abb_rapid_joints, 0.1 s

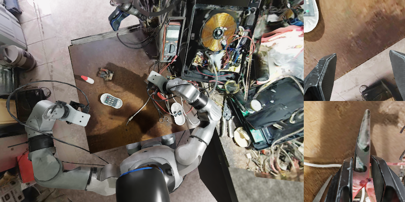R joints -59 -57 30 -7 71 76 15, 316 -102 57, 30 49 -82, 73 -67 -13, 17. L joints -121 76 -127 28 -37 -41 -87, 272 241 102, -12 -13 -98, -80 60 2, 54. Camera 199 -59 705, 8 -3 -100, -26 -96 1
T_ROB_R: MoveAbsJ [-59.3,-57.0,29.6,-6.8,71.3,75.8,15.5], vmax, fine, tool0;
T_ROB_R: g_MoveTo 17.3;
T_ROB_L: MoveAbsJ [-120.6,76.4,-127.4,27.7,-36.8,-41.0,-87.2], vmax, fine, tool0;
T_ROB_L: g_MoveTo 53.7;

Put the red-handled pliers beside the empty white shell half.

T_ROB_R: MoveAbsJ [-71.5,-40.8,43.0,4.7,73.2,72.6,8.8], vmax, fine, tool0;
T_ROB_R: g_MoveTo 0.0;
T_ROB_L: g_MoveTo 54.4;
